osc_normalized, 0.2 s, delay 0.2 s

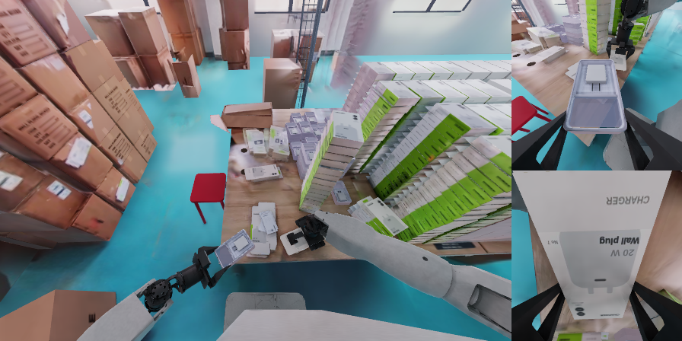R 386 -177 24, 4 -6 -100, 93 36 1, 90. L 277 186 133, 53 -74 -41, -81 -58 0, 76. Base. Head 0 52. Camera 159 62 804, 62 0 -78, 0 -100 0

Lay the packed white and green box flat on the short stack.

[-0.011, 0.000, -0.026, -0.003, 0.006, 0.031, -0.82, 0.002, 0.000, 0.001, 0.000, 0.000, 0.000, -0.45, 0.000, 0.000, 0.000, 0.000, 0.000]
